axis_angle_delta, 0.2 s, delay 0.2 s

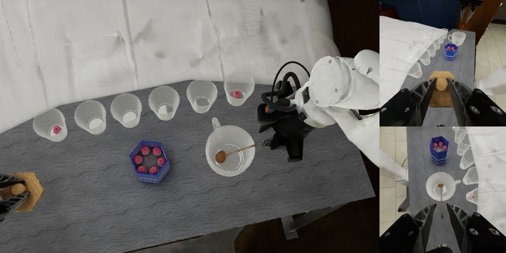R 308 -271 142, 5 36 -93, 99 -13 1, 30. L 302 206 161, 26 -69 -68, -94 -35 0, 24. Camera 73 -65 981, 33 -7 -94, -21 -98 0

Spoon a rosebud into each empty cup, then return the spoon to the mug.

right position: 0.0 -2.7 -0.2; rotation: -0.93 0.16 0.33 3.2; gripper: 3.0
left gripper: 0.0
